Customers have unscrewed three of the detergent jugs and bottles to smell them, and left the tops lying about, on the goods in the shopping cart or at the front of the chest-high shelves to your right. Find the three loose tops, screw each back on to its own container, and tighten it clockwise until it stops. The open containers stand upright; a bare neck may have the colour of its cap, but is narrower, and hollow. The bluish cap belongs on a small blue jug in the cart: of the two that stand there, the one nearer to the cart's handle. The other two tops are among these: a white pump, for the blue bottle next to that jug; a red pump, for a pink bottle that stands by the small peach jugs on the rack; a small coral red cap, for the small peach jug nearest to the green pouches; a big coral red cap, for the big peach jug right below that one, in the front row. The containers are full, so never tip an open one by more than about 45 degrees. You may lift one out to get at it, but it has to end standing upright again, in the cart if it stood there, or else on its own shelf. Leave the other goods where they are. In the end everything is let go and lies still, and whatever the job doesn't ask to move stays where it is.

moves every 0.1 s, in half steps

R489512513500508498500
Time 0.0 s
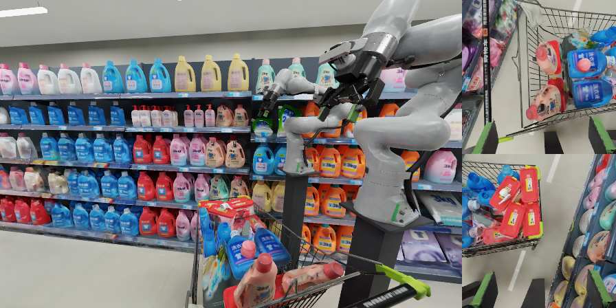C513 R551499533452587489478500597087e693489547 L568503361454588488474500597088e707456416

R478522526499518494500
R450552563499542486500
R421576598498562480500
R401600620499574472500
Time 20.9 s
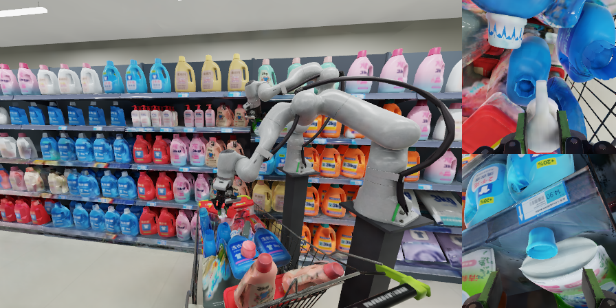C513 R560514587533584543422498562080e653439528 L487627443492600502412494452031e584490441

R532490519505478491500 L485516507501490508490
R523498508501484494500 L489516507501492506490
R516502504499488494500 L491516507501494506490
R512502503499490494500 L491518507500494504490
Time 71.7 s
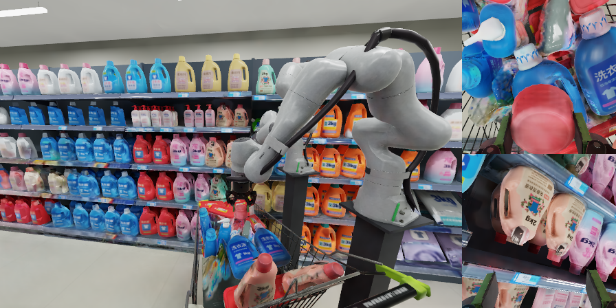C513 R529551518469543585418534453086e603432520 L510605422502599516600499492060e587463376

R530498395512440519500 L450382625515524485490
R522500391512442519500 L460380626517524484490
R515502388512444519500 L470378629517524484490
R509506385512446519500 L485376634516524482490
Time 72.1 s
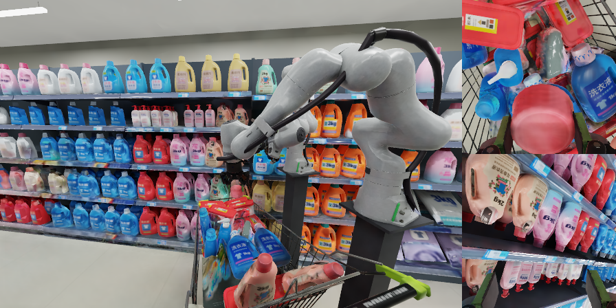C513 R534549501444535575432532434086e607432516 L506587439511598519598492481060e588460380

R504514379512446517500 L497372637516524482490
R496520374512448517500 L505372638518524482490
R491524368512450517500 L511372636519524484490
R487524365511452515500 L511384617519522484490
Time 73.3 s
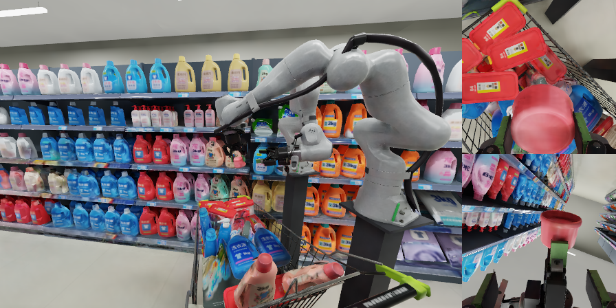C513 R533551462411519542467535413086e602439499 L511559466526595520592483465060e589457391

R496512484498492504500 L493484527516504494490
R496512484498492504500 L492488523514504495490
R497514486498492504500 L494494517510502495490
R499514490498494502500 L495502513506502497490
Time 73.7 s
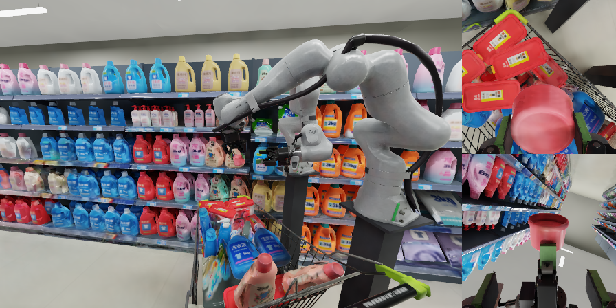C513 R533552461410518539468535412086e602439498 L510557468528593525591483462060e588458391

R499512494 L497506510
R498508498 L499504506
hold
R496498500
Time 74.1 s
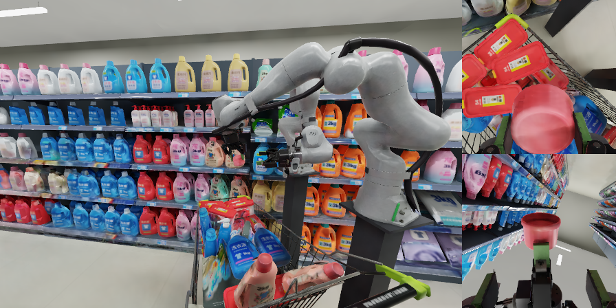C513 R533553460409517538469534411086e602440497 L510558470529592526591483462060e587460391

R496496500 L500496496
L502498496
L502498496
L502498496
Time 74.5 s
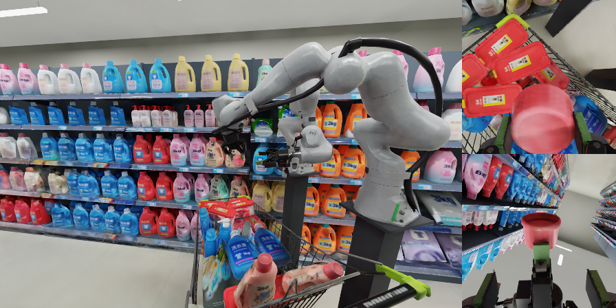C513 R532553460409517538469534411086e601440497 L509558470529592526591483462060e587460391

L502498496
L502498496
L502498496
L502498496
R490500505 L502498496
R481502510 L502498496
R456508520498500500500 L502498496
R437516530 L502500496
R423524539494502499500 L502500496
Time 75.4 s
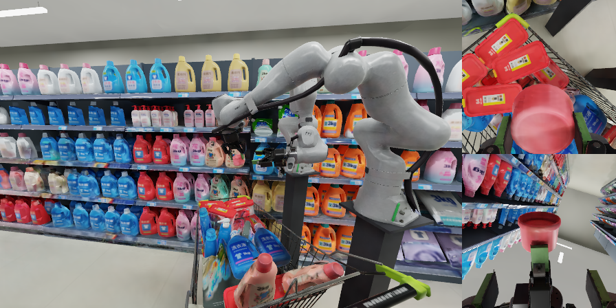C513 R527552461409516538469533411086e600440497 L509557470528592526591483462060e587459391

R418530546494502499500 L502502498
R420534548494502499500 L502502498
R422536548494502499500 L504504498
R438534540 L504504498
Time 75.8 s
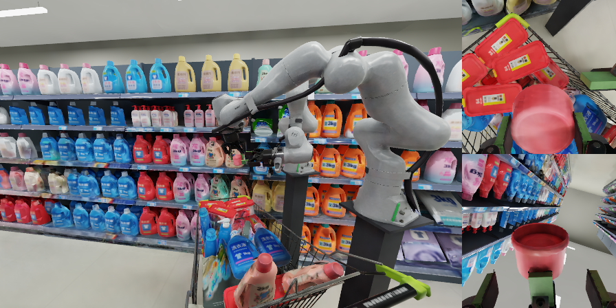C513 R514554467409516539468531411086e596440498 L509557470528592526591483462060e587459391

R451530533 L502504498
R468526521
R479522512
R487520507
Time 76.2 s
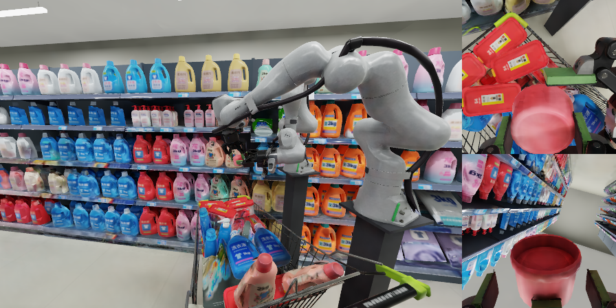C513 R507556471409516539467531411086e593441499 L510557469529592525591482462060e587459391

R492520505
R494518503
R496518502
R496518502
R496518502
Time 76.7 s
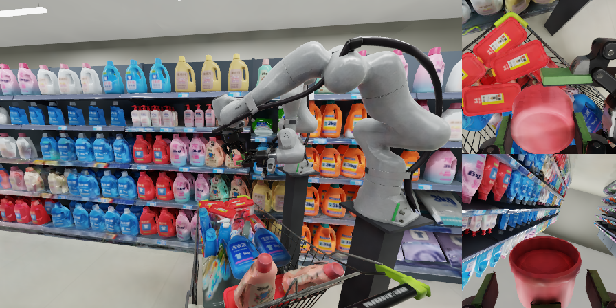C513 R507556471409516539467531411086e592441499 L510557469529592525591482462060e587459391

R496516502
R496512502
R498506498
hold
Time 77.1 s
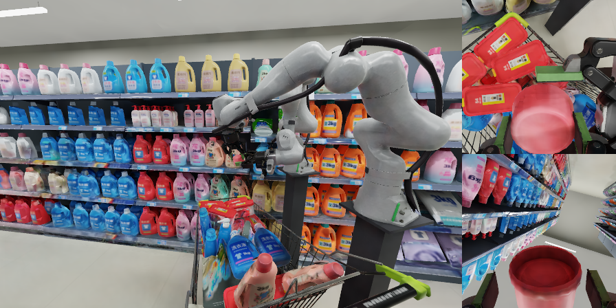C513 R506559472410518539467530410086e591442498 L510557469528592525591483462060e587459391

R502498496
R502498498
R502498500
hold
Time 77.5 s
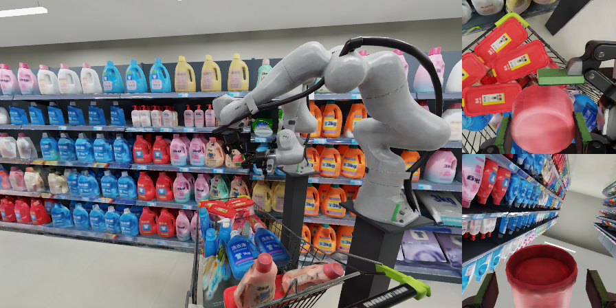C513 R506559471410518539468530410086e591442498 L510557469528592525591483462060e587459391

hold
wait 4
R502496500500500500460
R502494500500500500460
R502494500500500500460
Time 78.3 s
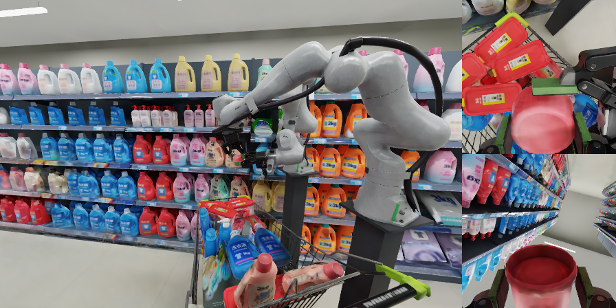C513 R506559471410518539468530410068e591442498 L510557470528592526591483462060e587459391

R502494502500500500460
R502494502500500500460 L500500500500500500514
R502492502500500500460 L500500500500500500513
R502494502 L500500500500500500513
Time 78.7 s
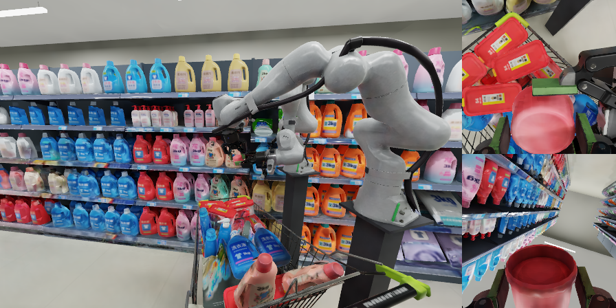C513 R506559471409518539468530410068e591442498 L510557469528592526591483462070e587459391

R502494502 L500500500500500500507
R502492502
R500492502
R500494502
R502494502
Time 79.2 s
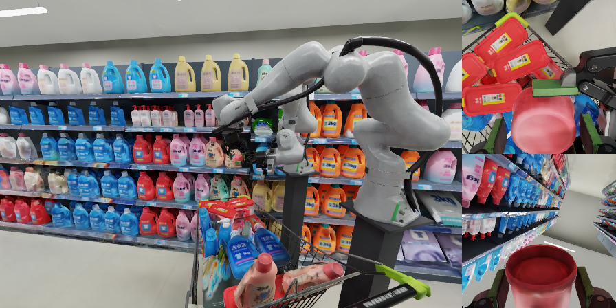C513 R506558471409518538468530410068e591442498 L510557469528592526591483462073e587459391

R502496504
R502498504
R502500504
R502502504 L498488496
R502502504 L493476495
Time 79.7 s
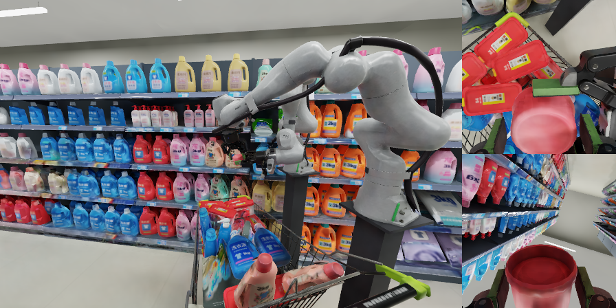C513 R506558471409518538468529410068e591441499 L509557469528593526591483462073e588459391

L486444483
L480416476
R494494517500506500490 L480408442
R485490532498512500490 L482412415
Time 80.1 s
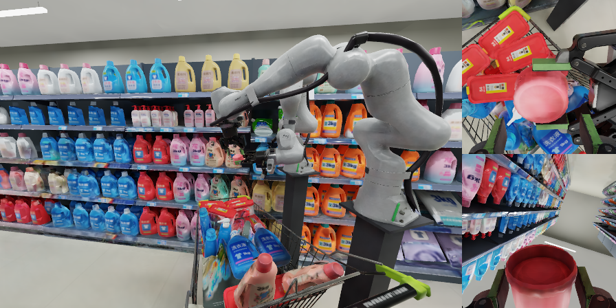C513 R506558471409518539468530410068e591441499 L507550465526593524592484463073e589457390

R463478574496526502490 L487430385504502496507
R444470610494540503490 L493444366508504495508
R433460641490550505490 L497454362508504495511
R429456658489556507490 L501458363510504495500
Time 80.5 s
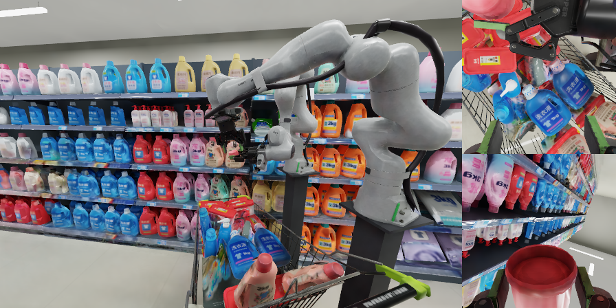C513 R500554486416518552453527416068e590440503 L503542444526594523592483464081e594453385

R435454661489558507490 L505464385508504495507
R441456662486560505490 L509468405508504495500
R453460663486560505490 L510474441508506495500
R462460664487560507490 L511478465508506497500
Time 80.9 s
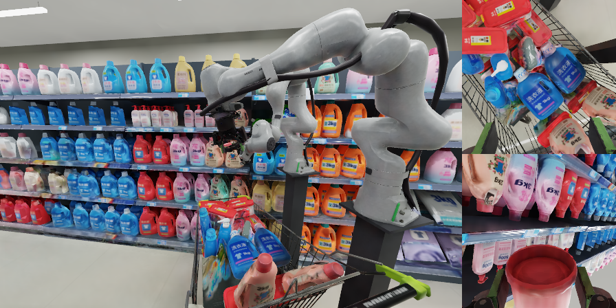C513 R492547513435519574429521433068e588438510 L502538426527594523592483465088e598451379

R474462665487560507490 L509482489508506497500
R482464666487560507490 L508484503508504497500
R494462667485560509490 L509486509508504497500
R502462669485560509490 L509486509508504497500
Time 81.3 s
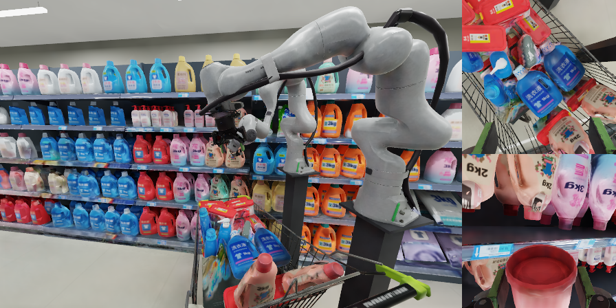C513 R490541540460522589411514457068e587437517 L502538423527594523592483464088e598450379

R514462667485560511490 L509486509508504497500
R524462666485560511490 L509486509508504497500
R534464662487558511490 L507488505504504498500
R539464655487556511490 L504492502
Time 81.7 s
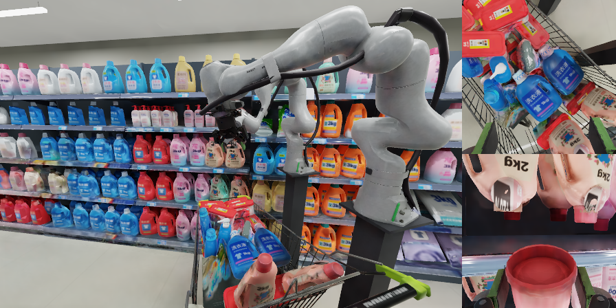C513 R496535570491529595401506489068e588435525 L504536424528593525591483463088e599450379

R537468631489550511490 L500496502
R533472609491544511490 L498498504
R521480574493532507490 L496500504
R513486547496522504490 L496500502
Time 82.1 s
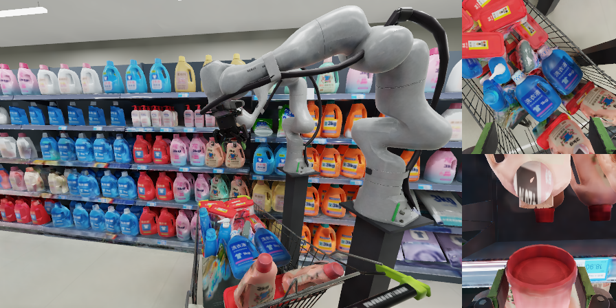C513 R502531587508533594400501508068e589434530 L504536424528593525591482462088e599450380

R500492522498514502490 L496500500
R495496509500508502490 L496500500
R490496501
R490496501
R490496501
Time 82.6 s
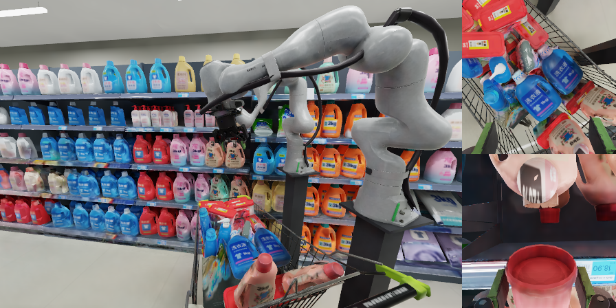C513 R503531589511534593401501512068e590434531 L504536424528593525591482462088e599450380

R490496501
R490496501
R492498503
R494500501
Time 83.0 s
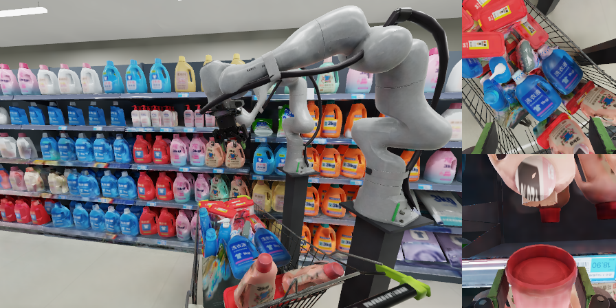C513 R502530589512535593401500513068e590434531 L504536424528593525591482462088e599450380

R496504500
R496506498
R498506498
hold
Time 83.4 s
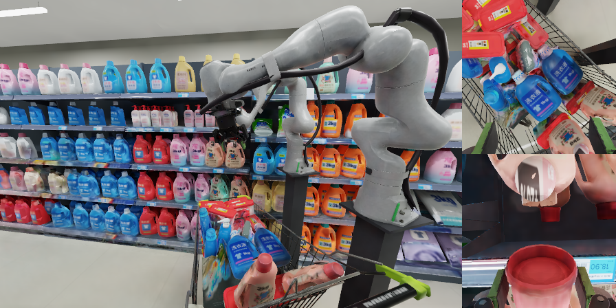C513 R502531589513534593401501514068e588434530 L504536424528593525591482462088e599450380

hold
hold
hold
hold
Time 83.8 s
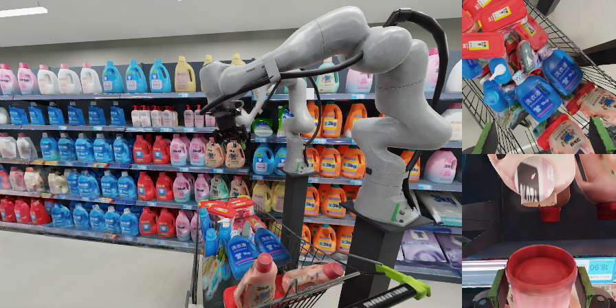C513 R502531589513534593401501514068e587435530 L504536424529592525591482462088e599450380

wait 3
R505504508504496502490
R507510513508492501490
R513528533520480502490
R517544551534470501490
R522562562542462500490
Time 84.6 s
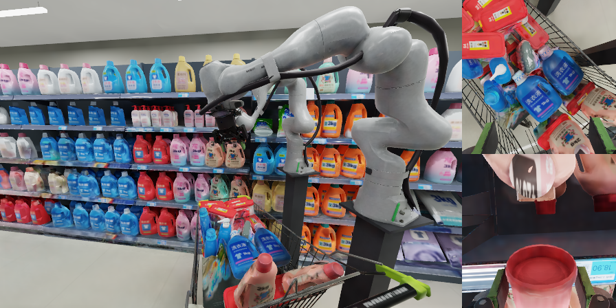C513 R503531593508526596400499509068e587435530 L503536424528592525591483462088e599450380

R525576568542458498490
R517570569534458499490
R518560583528464497490
R517542595518470498490
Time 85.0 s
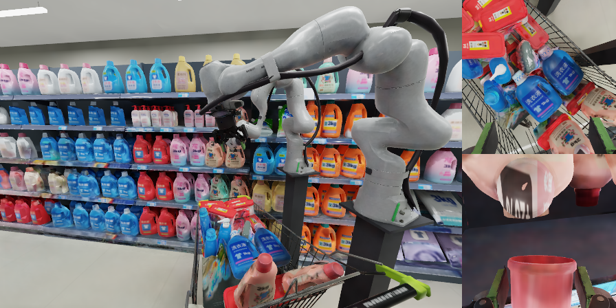C513 R504540599488506599401500488068e580438528 L503536424528592525591482462088e599450380

R514526601508476499490
R507518590500476500490
R501518572496476498490
R499520552494478499490
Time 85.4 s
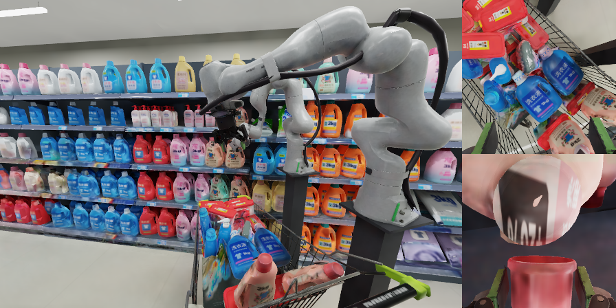C513 R505542615479500598402501479068e578439532 L504536424528592525591482462088e599450380

R502520540494480499490
R502520524494482499490
R504520516494484499490
R504520504492488499490
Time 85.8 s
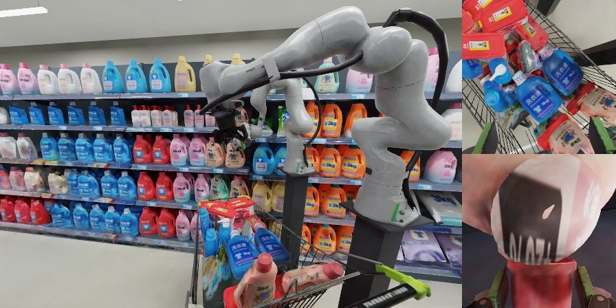C513 R504542622473499596404501473068e578439535 L504536425528592525591483462088e599450380

R506520497492490499490
R508522495492492499490
R508522495492492499490
R508522495492492499490
R508522495492492499490
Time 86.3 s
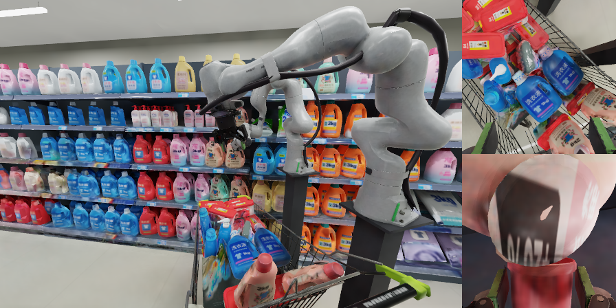C513 R504542622471499596404501471068e578439535 L504536425528592525591482462088e599450380

R510520497492492499490
R510514499494496499490
R508506497
R504502496
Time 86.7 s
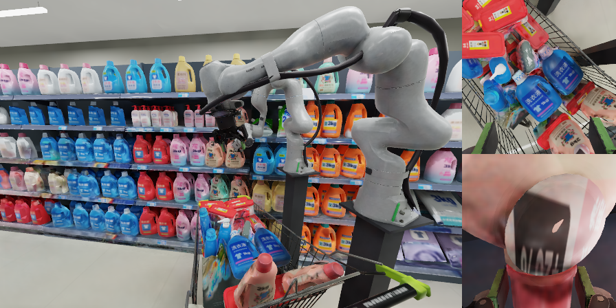C513 R506544622469502595405501469068e579438536 L503536424528593525591482462088e599450380

R500500496
R498498498
R496496500
R496494500
R496494500
R496494502
R496494502
R496494502
R496494502
R496496502498500498490
R496498504491500495490
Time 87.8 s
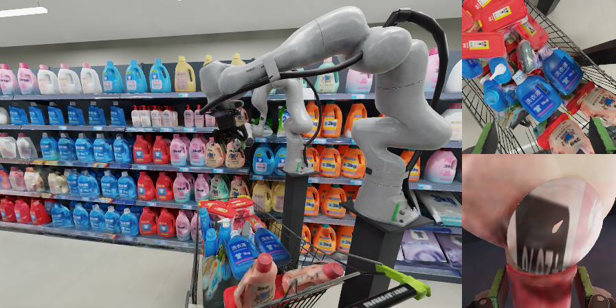C513 R506545621469503595405500469068e580438536 L503536424528593525591482462088e599450380

R496502504485500491490
R496506504479500490490
R498506504479500490490
R500504504481500490490
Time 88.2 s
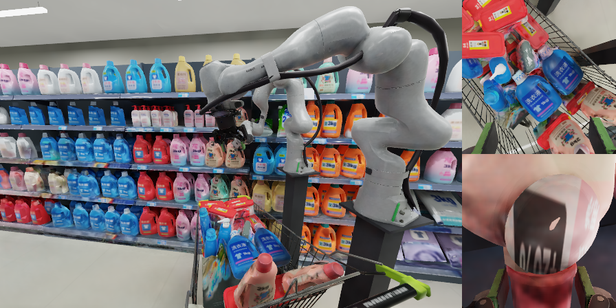C513 R505545622469512594405501469068e584436538 L503536424528593525591482462088e599450380

R500502502487500493490
R500502500491500495490
R500504498496500496490
R500506498495500494490
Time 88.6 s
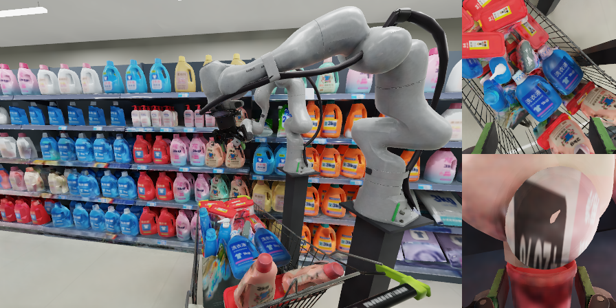C513 R505545622469515594405501469068e587435539 L503536424528593525591482462088e599450380

R502506500
hold
hold
hold
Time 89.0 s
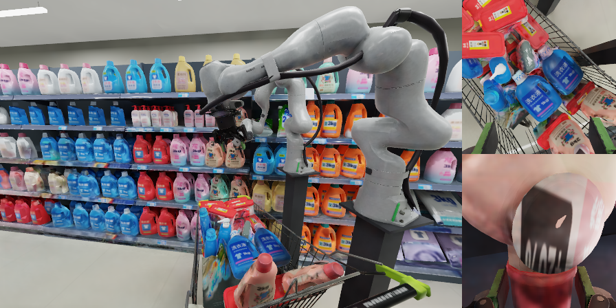C513 R506546622470517594405502469068e587435539 L503536424528593525591482462088e599450380

R498498496
R498500496
hold
hold
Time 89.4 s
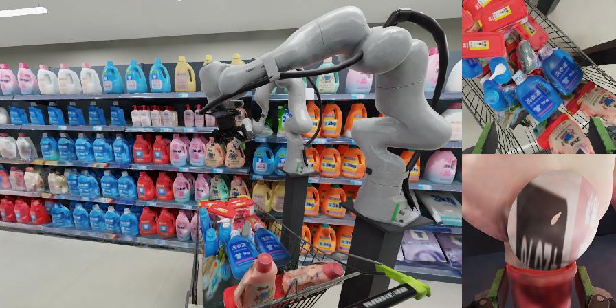C513 R505546622469518594405502468068e587435539 L503536424528593525591482462088e599450380

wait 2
R502504500
R504506500498500498490
R504508500496500498490
R504512502494500497490
R502512502494500497490
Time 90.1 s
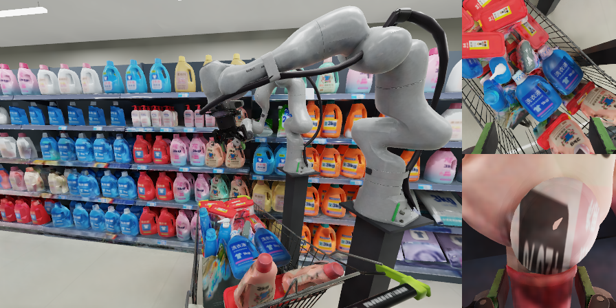C513 R505547622469519593405502468068e587435539 L503536424528593525591482462088e599450380

R500512502492500497490
R500508504494502497490
R500508504494502499490
R500504502
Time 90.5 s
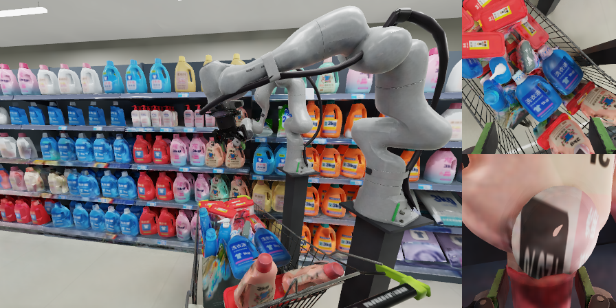C513 R505548622470523593405503468068e587435539 L503536424528593525591482462088e599450380

hold
hold
hold
R500506502
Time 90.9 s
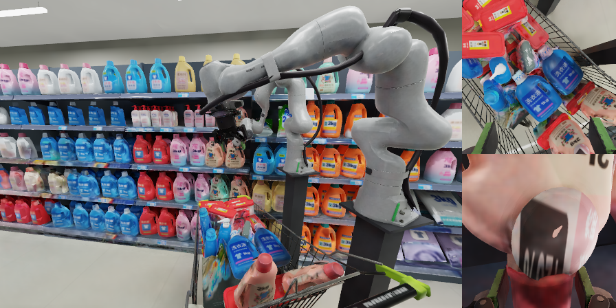C513 R505549622470524592405502469068e587435539 L503536424528593525591482462088e599450380

R500512502
R500516502
R500518502
R502522502500514500490
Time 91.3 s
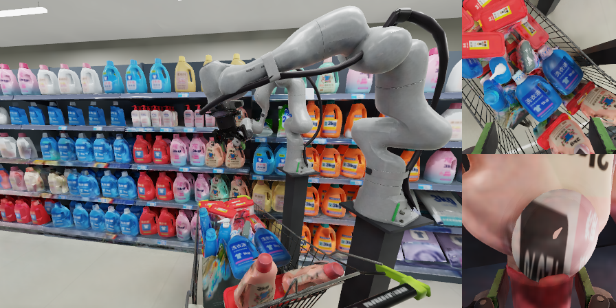C513 R505549622471524592405502469068e587435539 L503536424528593525591482462088e599450380

R504526504500526500490
R504532504502536498490
R504536504506540495490
R504534502508542495490
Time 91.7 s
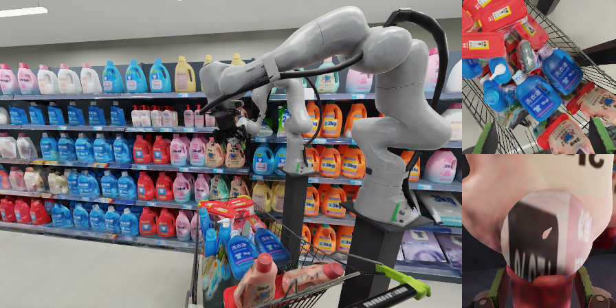C513 R506550622487527595401501487068e583437538 L504536424528593525591482462088e599450380

R506532501508544495490
R506530501508544495490
R506528501508544495490
R506528501508544495490
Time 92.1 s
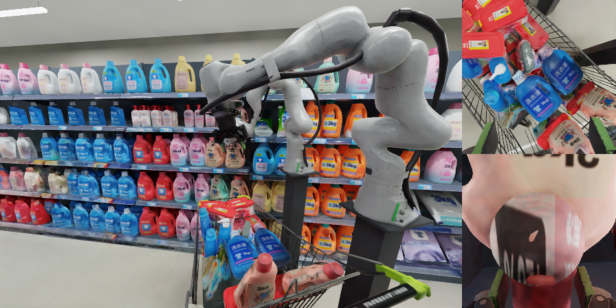C513 R507550622510527596400501510068e574441535 L504536424528593525591482462088e599450380

R506528501508544495490
R506528501508544495490
R506528499507544493490
R506528499507546493490
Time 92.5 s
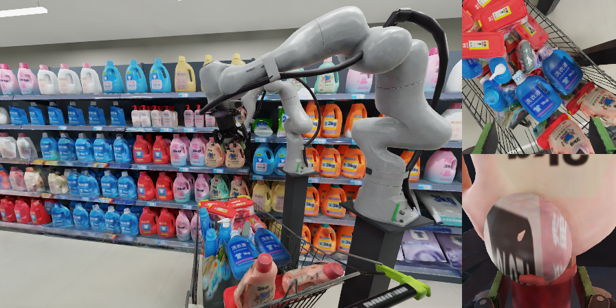C513 R508550622528528592404501529068e568445534 L504536424528593525591482462088e599450380

R506528499507546493490
R506528499507546493490
R506528499507546493490
R506528497507546493490
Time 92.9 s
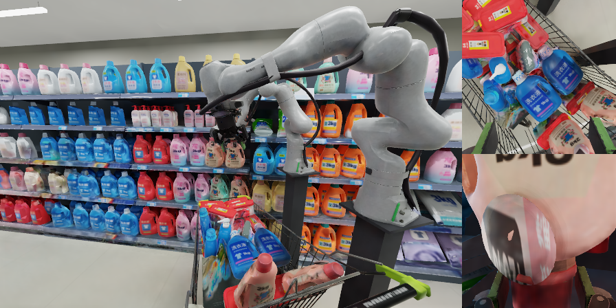C513 R509550621551528582415502552068e559452534 L504536424528593525591482462088e599450380

R506528497507548493490
R504528500507534493490
R502528500507522493490
R502528500507510493490
